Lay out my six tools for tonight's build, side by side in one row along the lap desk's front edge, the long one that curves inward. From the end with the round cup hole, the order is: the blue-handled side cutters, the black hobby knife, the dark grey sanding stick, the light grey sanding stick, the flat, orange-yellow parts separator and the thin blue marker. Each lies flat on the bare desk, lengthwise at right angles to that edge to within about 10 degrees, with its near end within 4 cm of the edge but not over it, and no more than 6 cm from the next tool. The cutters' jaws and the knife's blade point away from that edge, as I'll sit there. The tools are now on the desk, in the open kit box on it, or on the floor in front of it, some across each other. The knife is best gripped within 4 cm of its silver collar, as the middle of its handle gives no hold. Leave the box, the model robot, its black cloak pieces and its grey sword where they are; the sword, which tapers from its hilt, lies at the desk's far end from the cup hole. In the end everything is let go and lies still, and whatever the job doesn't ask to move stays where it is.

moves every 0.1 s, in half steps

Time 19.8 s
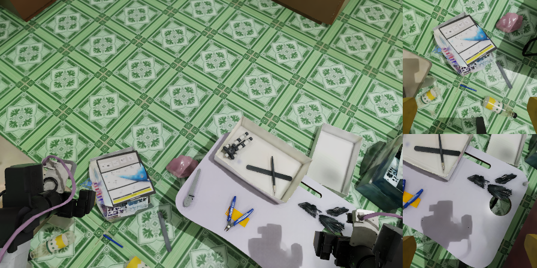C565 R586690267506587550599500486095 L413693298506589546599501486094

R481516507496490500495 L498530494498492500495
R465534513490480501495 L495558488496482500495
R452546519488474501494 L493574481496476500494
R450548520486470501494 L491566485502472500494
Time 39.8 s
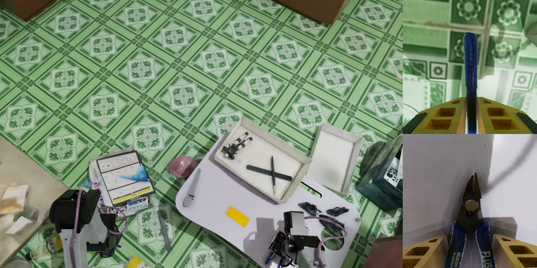C565 R568766264502600503581500442039 L405821276483598509548501588008

hold
hold
hold
R496500500502500502527
R496500500502500502527
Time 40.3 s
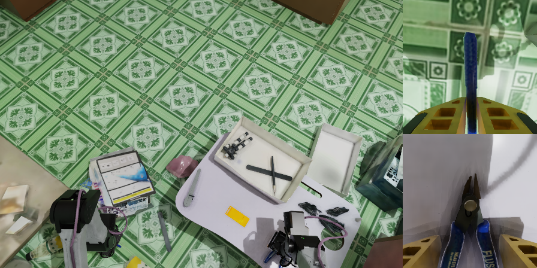C565 R569766265502600503581500442050 L405821276483598509548501588008

R496500498500500502516
R496500496
R496500496
R496500496
R496478496
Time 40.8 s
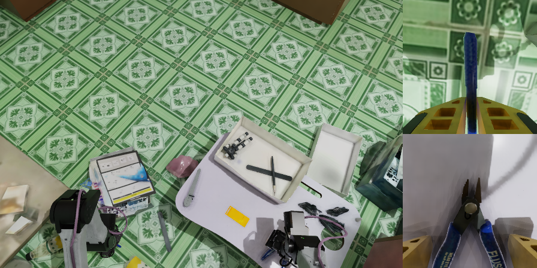C565 R568766265502600503581500442066 L405821276483598509548501588008

R496456498500498502500
R496440502500482500500
R496430504502466500500
R485442509500452500500
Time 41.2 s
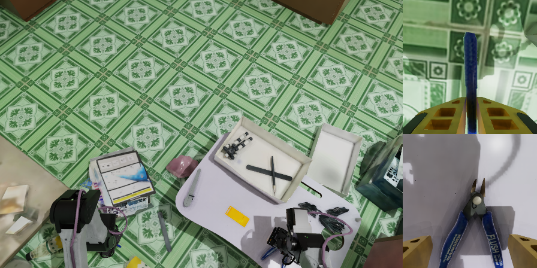C565 R568758267502600506585501448066 L405821276483598509548501588008

R477456510498444500500
R465470517498440500495
R456478521498440498495
R454486525496440498500
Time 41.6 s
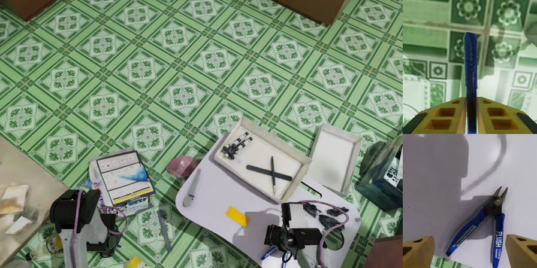C565 R564752271501600508595501470062 L405821276483598509548501588008

R452492524496440500500
R454492525496440500500
R454490525498440500500
R452490526498440500500
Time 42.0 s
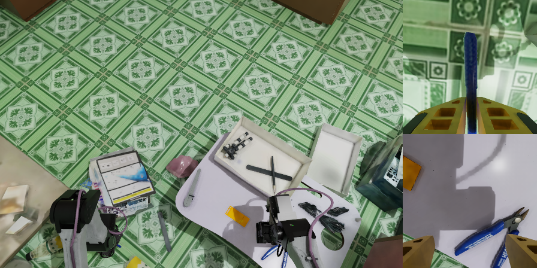C565 R556750276499600508600500502062 L405821276483598509548501588008

R450492526498440500500
R450494524498440500500
R450494524496440500500
R450492524496440500500
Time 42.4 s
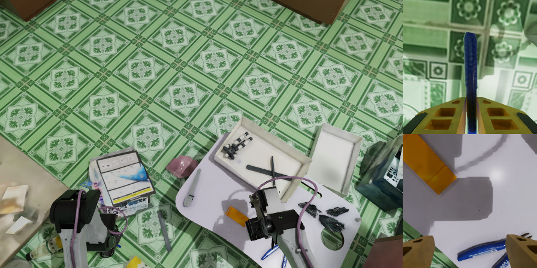C565 R549748282498600509596500530062 L405821276483598509548501588008

R450492526498440502500
R450494524498440502500
R450496522496440502500
R465500513496456502500
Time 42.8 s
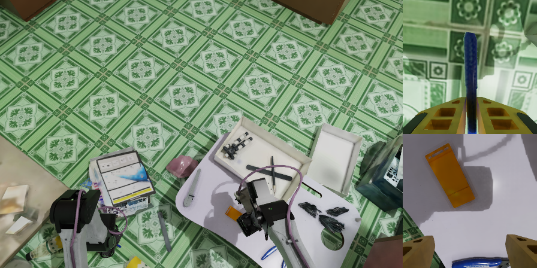C565 R542746287495599509584499554062 L405821276483598509548501588008

R467500512496458502500
R469500508494462500500
R467500514496462502500
R471504506496470502500
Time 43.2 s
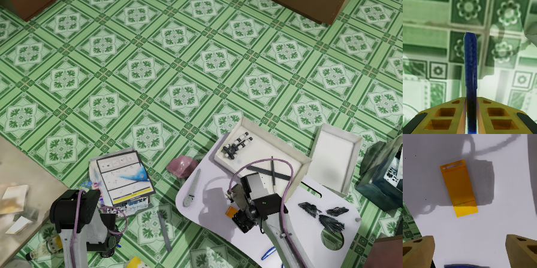C565 R538745291494599509574499568062 L405821276483598509548501588008

R478506500494474502500
R480504501494476502500
R478504504496476502500
R476504502496476502500
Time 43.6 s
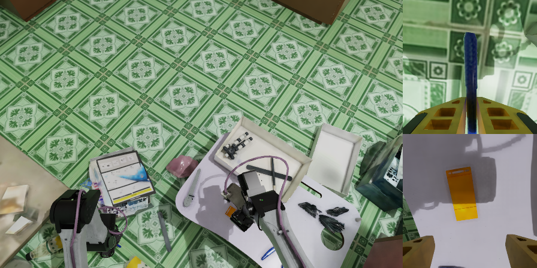C565 R536745292493599508567499574062 L405821276483598509548501588008

R476506502494476502500
R476506504494478502500
R482506501494482502500
R486508495494488502500
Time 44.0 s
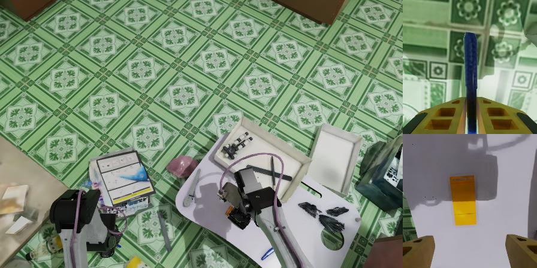C565 R534744294492599507561499580062 L405821276483598509548501588008

R491508491494492502500
R490508493494494502500
R490508493496494502500
R490508493496494502500
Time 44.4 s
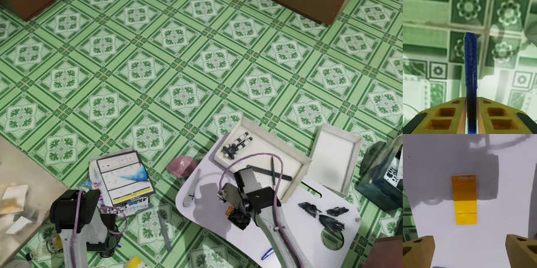C565 R534745293492599507559499581062 L405821276483598509548501588008

R492508493496496502500
R494506496
R498504498
hold
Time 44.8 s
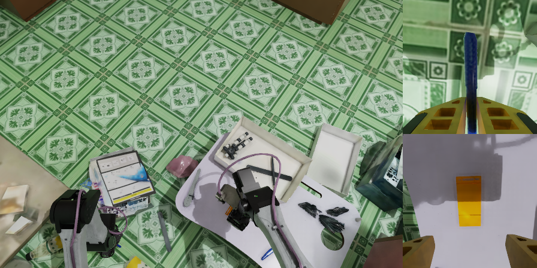C565 R533746293491600504558501582062 L405821276483598509548501588008

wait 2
R498526502
R498554502
R496578502
R496586500
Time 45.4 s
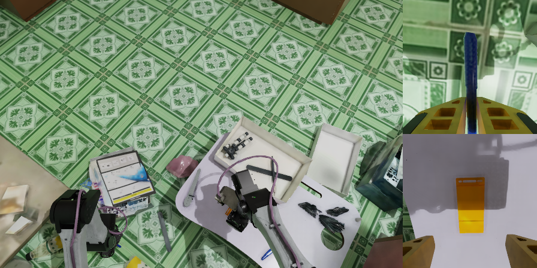C565 R533751292492600504558502582062 L405821276483598509548501588008

R496564506
R495548510506502502500
R497538512506502502500
R498534506
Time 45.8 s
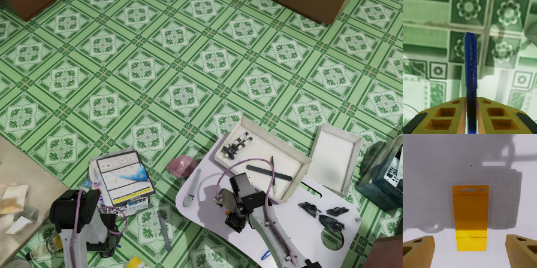C565 R532759293491600504557502582062 L405821276483598509548501588008

R500534502
R502532500
R502526500
R502526498
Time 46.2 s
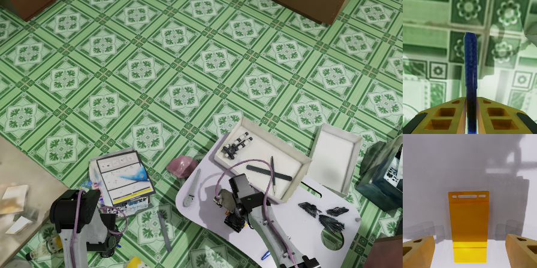C565 R532762293491599505557501582062 L405821276483598509548501588008

R502526498
R502526496
R502526496
R505526492
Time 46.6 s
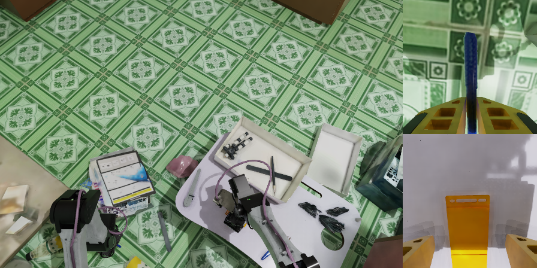C565 R532765293491599505557501582062 L405821276483598509548501588008

R505526490
R505522490
R502516494
R502512496
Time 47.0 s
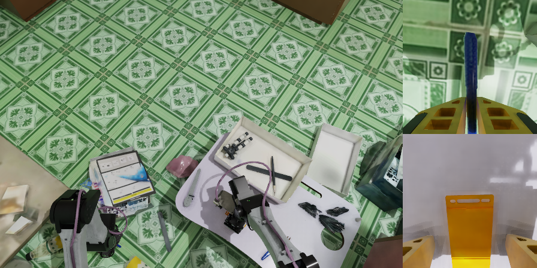C565 R532766293491599505557501582062 L405821276483598509548501588008

R502512496
R502512494
R502512494
R502510494
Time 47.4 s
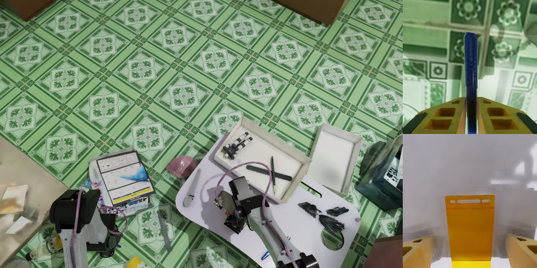C565 R532767292491599505557501582062 L405821276483598509548501588008

R502506496
R502506496
R502506496
R502506496
R502506494
R502506494
R502506494
R502506494
R502506494
R502506494
R502506494
R502506494
R502506494498502500495
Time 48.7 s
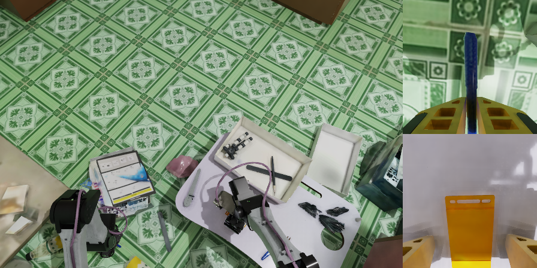C565 R532767293491599505557501582061 L405821276483598509548501588008

R502506494498502500495
R502506494498502500495
R502506494498502498495
R502506494498502498495
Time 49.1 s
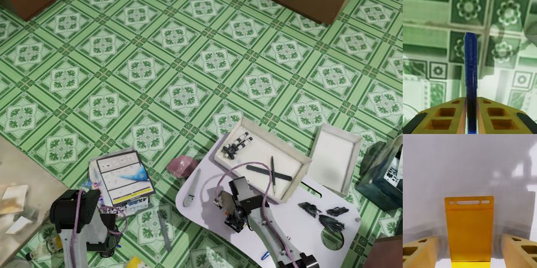C565 R532767293491599506557501582054 L405821276483598509548501588008

R502506494498500498495
R502506494498500498495
R504506494498500498495
R504506494498500498495
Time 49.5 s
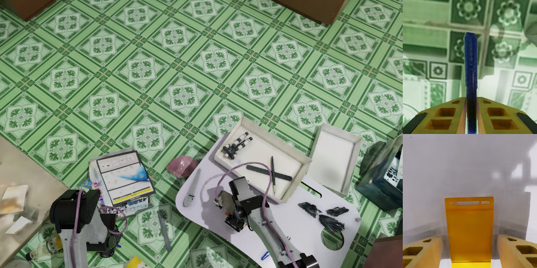C565 R532767293490599506558501582047 L405821276483598509548501588008

R504506494498500498495
R504506494498500498495
R504506494498500498495
R504506494498500498495
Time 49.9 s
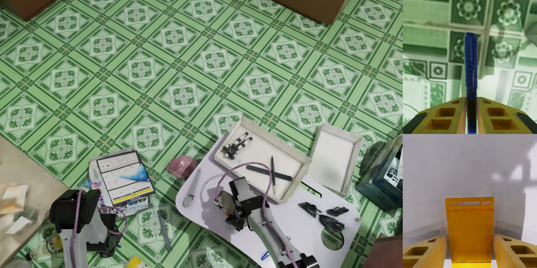C565 R532767293490599506558501582040 L405821276483598509548501588008

R504506494498500498495
R504506494496500498495
R504506494496500496495
R506506494496500496495
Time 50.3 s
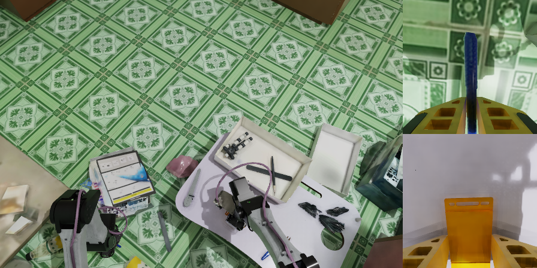C565 R532767293490599506558501582036 L405821276483598509548501588008

R506506494496500496495
R506506494496500496495
R504494496496500496508
R504482500
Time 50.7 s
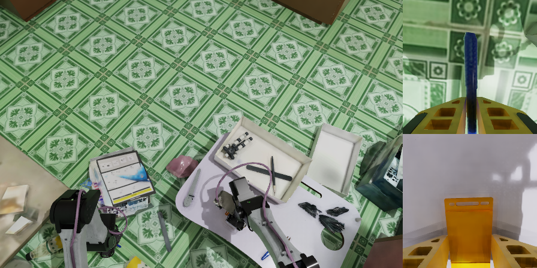C565 R532767293490599506558501582036 L405821276483598509548501588008

R500458500496512498500
R496436500498524498500
R484410503500538498500
R471390512506548500500
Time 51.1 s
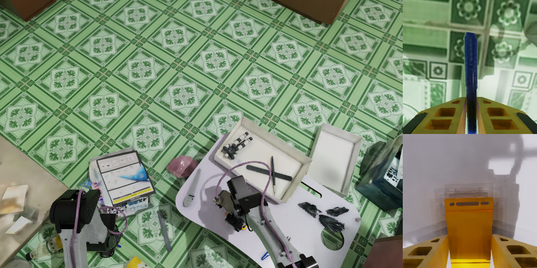C565 R531763291493600501566504575036 L405821276483598509548501588008

R477402516510538501500
R489424513510526503500
R501442510510516503500
R501446514512510503500
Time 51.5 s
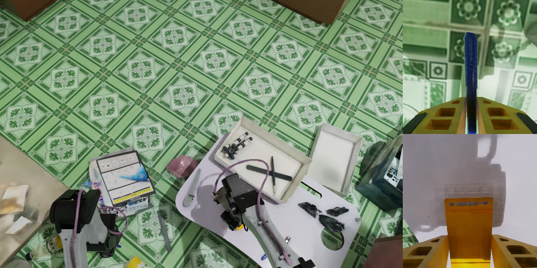C565 R528759290494600500575505566036 L405821276483598509548501588008

R501444520514506503500
R498444522516504503500
R498450522516502505500
R499464514512500503500
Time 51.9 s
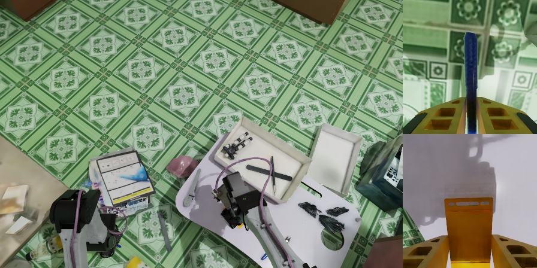C565 R528753292493600506576502565036 L405821276483598509548501588008

R499486508
hold
R500508500
R500508500
R500508500
R500508500
R500506500
R500508500
R500506500
R500506500
R500506500
R494510502498516500500
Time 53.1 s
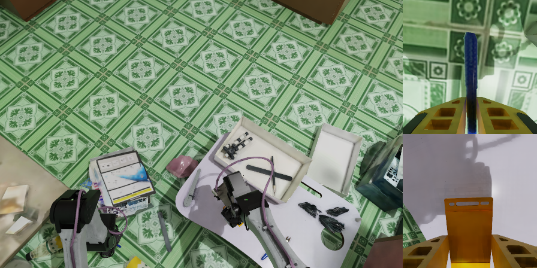C565 R528751293492599507576501565036 L405821276483598509548501588008

R490514503498532500500
R488514505500546500500
R482514505502554500500
R477512506502558502500
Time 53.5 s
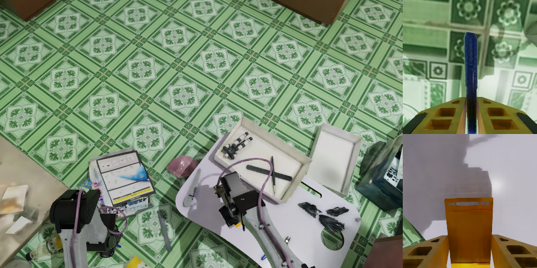C565 R526753293494600507587501549036 L405821276483598509548501588008

R477512506502560502500
R479512506502560500500
R477508506502562500500
R477506508504562500500
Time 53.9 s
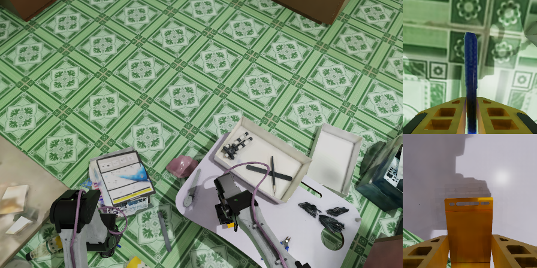C565 R523755293497600508597501523036 L405821276483598509548501588008

R477506506504562500500
R480506504502562500500
R480506504502562500500
R482508505502562500500
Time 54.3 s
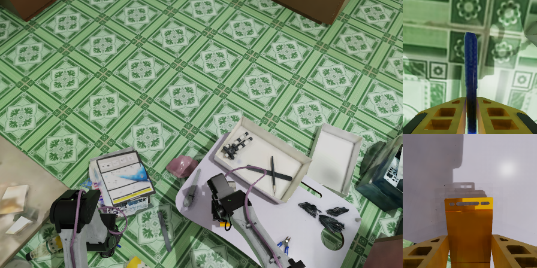C565 R520756294498600509600502499036 L405821276483598509548501588008

R486514501500562498500
R492518499500562498500
R494520498500562496500
R498522498500562496500
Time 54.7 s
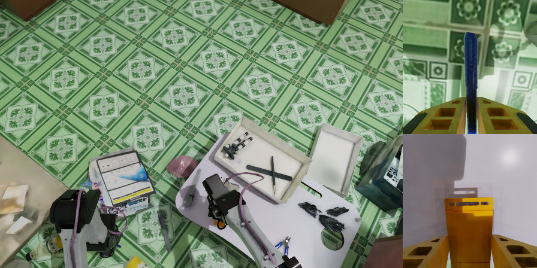C565 R518759294501600508594502467036 L405821276483598509548501588008

R498522500502560496500
R498524500502544498500
R498522502502528498500
R500522502504516498500
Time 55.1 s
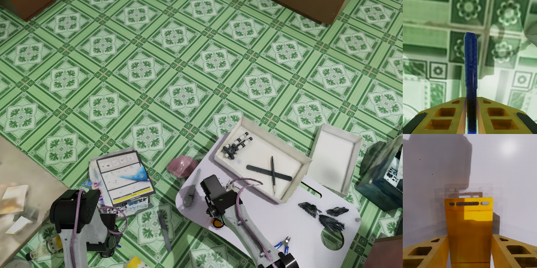C565 R517762294503600508586502449036 L405821276483598509548501588008

R500526500502508496500
R502522496500504496500
R502526494
R503526492
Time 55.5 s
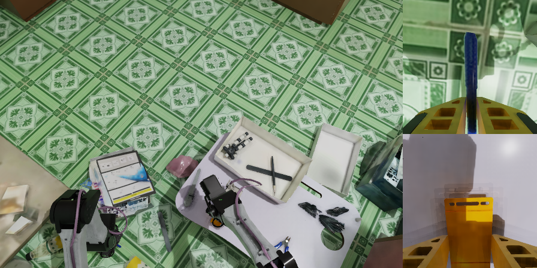C565 R517764295503600509585502448036 L405821276483598509548501588008

R503526492
R505522492
R505516492
R505512492
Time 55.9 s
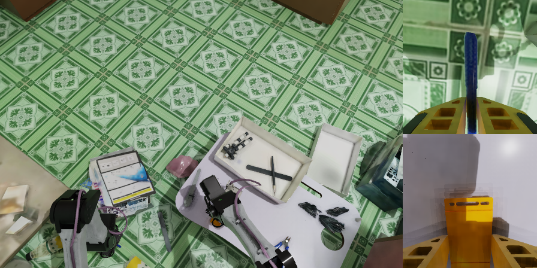C565 R517765295503600509585502448036 L405821276483598509548501588008

R505512490
R505512490
R505510492
R502506496
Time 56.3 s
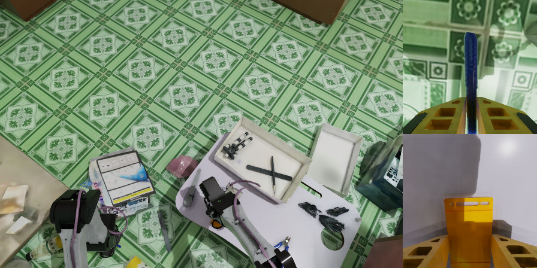C565 R517766294504600508585501447036 L405821276483598509548501588008

hold
hold
hold
hold
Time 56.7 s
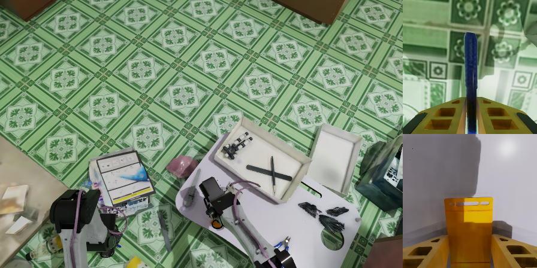C565 R517766294505600508585501447036 L405821276483598509548501588008

R500500498500500500514 L516476499500508500500
R500500500500500500514 L532450498500518500500
R500500500500500500509 L538438497500522500500
L542434495500524502500
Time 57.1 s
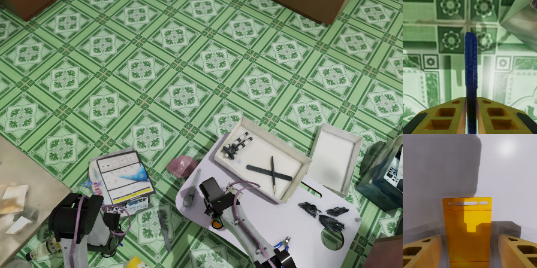C565 R517767294505600508585500447049 L410813278484598514557498582008

L541438485494526502500
L546434479492528503500
L528456478492518503500
L526456478490518503500
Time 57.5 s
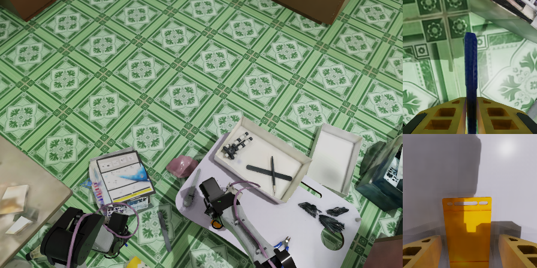C565 R517767294505600508585500447050 L418803278487598517569497573008

L528454476488520505500
L539438483490526505500
L531454486492520503500
R498494502 L529454488492520505500
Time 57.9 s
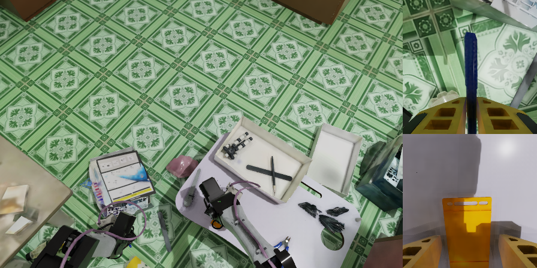C565 R517767294505600508585500447050 L425794278489598519577497563008

R498490504 L531452486490522505500
R498486504 L545438491492528505500
R498486504 L534452499496522504500
R500474504 L534454499494522506500
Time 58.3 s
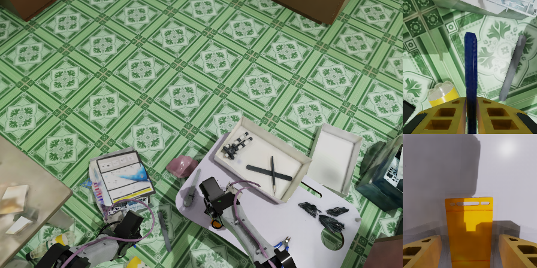C565 R517766294505600509585501447050 L432786278491598520585497553008

R502464504 L535452493491524507500
R504454504 L548438500494530506500
R504460502 L538450505498524504500
R517436509500492500500 L548442508496528504500
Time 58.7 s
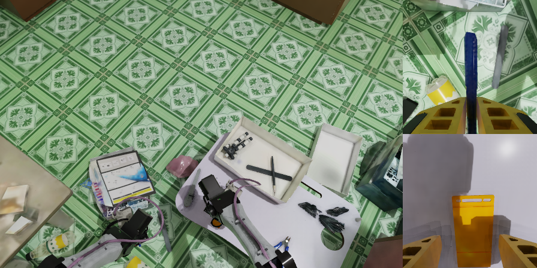C565 R517763295505600508585500447050 L440778279493598520591498541008

R531408518502486500500 L560432506493536508500
R549384536504478500500 L587412519496546506500
R569374547506472500500 L598404527498550502500
R589378549504468498495 L596412525496550504500
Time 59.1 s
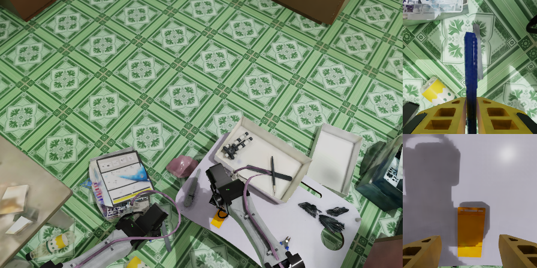C565 R523751302504599511589501454049 L455764284498597524598497520008

R595386547502464498495 L593424521493552508500
R587410539500464498495 L583450514489548509500
R578436530498466496495 L575466514489544509500
R570466523492466495495 L569474513491540509500
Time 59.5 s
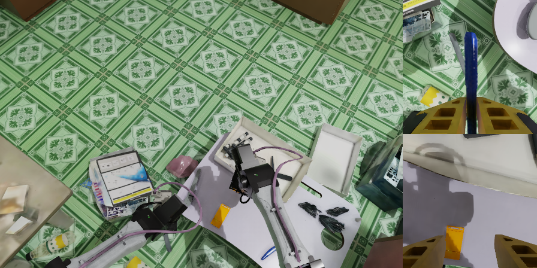C565 R537736312503598517593503464041 L470754289501597523600499497008

R545488509490474497495 L546486507491528507500
R547492514492474499495 L553490512494528504500
R555490518496474502495 L561494517494530504500
R564486533500474502495 L580492524496534504500
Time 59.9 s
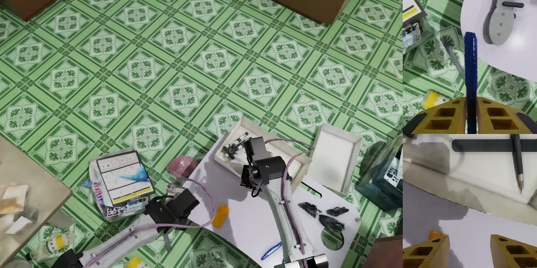C565 R543736315504599515596500473035 L477751291502598521599501485008

R550490524500480504495 L565496517496528502500
R551500522500478504500 L563504517496528502500
R551508520498476504500 L565512521496530502500
R554510526500474504500 L578516528496532502500
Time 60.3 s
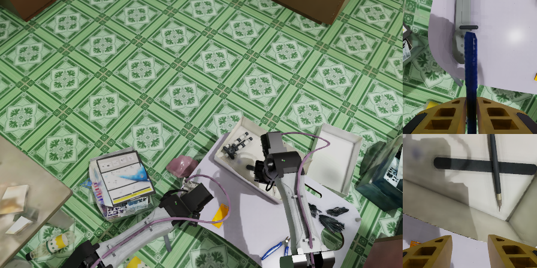C565 R555736321504599515598499481031 L489751296505598521595502470008

R542508523502478504500 L565514521496528500500
R539510515502480504500 L553516514496526500500
R529510514504482504500 L543516511496522500500
R525514514504484504500 L545518513496520500500
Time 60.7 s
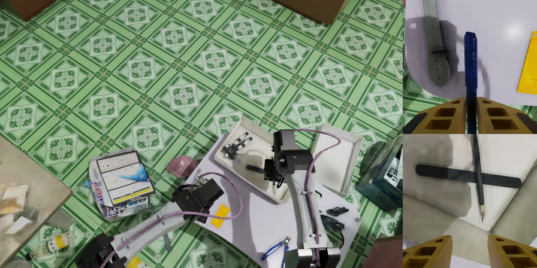C565 R563738323504599515599498487031 L496752299507598520591502460008

R521518512502484506500 L543520511496518500500
R515516511502486506500 L535520509496516500500
R517514509502488506500 L530518506496514500500
R515514509502490506500 L528516506496512500500
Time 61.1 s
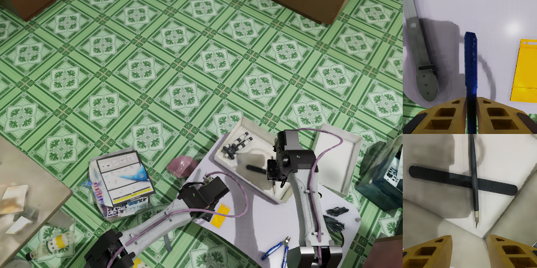C565 R566740324503599515600498492031 L500754301508598519589502454008

R512514507502490506500 L529514508496512498500
R510514507502492506500 L530514506496512498500
R510514507502492506500 L528516506498510500500
R508508507502492506500 L522514504498508500500
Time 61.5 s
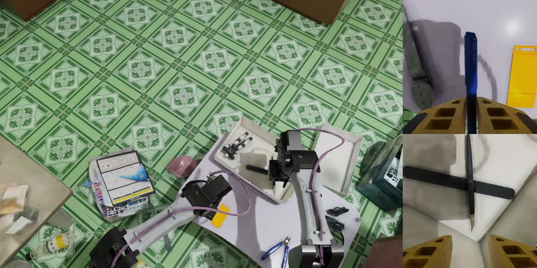C565 R567742324503599516600498495031 L503754302509598519587502451008

R504506506502494506500 L518512501496506500500
R502506504500496506500 L512512501
R500504504502496506500 L512510501
R500502504502496506500 L512512501
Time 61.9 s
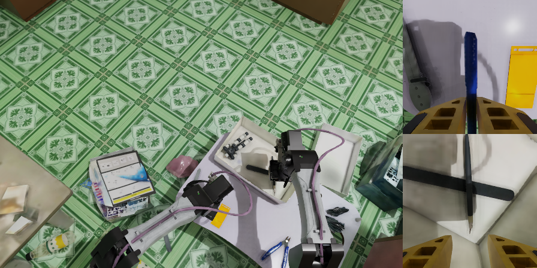C565 R568743324502599515600498495031 L504755302508598518586502450008

R500498504502496506500 L512512501
R500498502502498506500 L510510501
L506506500
L504500500
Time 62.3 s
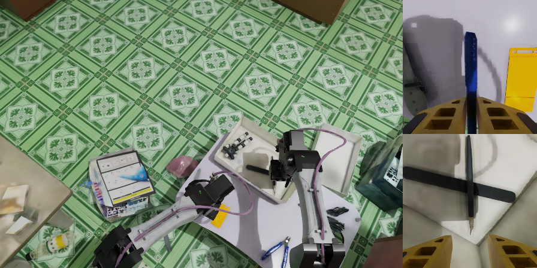C565 R568743325500599516600501496031 L504756302508598517586502449008

L504498502
L502498502
hold
hold
